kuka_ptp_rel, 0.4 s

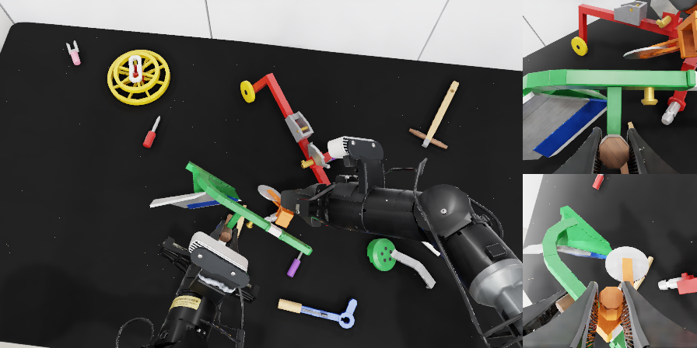R joints 21 93 -60 63 42 -33, 322 -34 150, 25 76 -60, 32 -65 -69, 14. L joints -71 91 -37 -85 -52 69, 275 60 105, 88 -16 -45, -34 -88 -33, 16. Camera 103 -8 800, 36 3 -93, 9 -100 0

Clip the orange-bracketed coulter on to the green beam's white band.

R: PTP_REL {A1 -0.10, A2 0.10, A3 -0.09, A4 0.01, A5 0.05, A6 -0.09}
R: GRIP(0.0)
L: GRIP(0.0)
